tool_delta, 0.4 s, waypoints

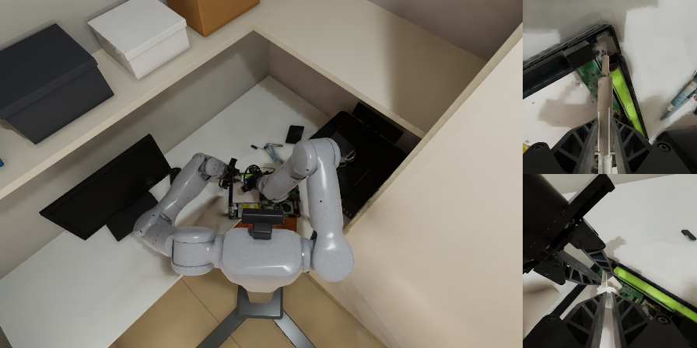R -60 1198 605, -48 71 51, 79 10 61, 4. L -89 1240 629, 50 85 17, 33 -36 87, 13. Camera 1317, 0 88 47, 100 0 0

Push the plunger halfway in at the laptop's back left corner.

R499500502500500500499 L501500500501501500487
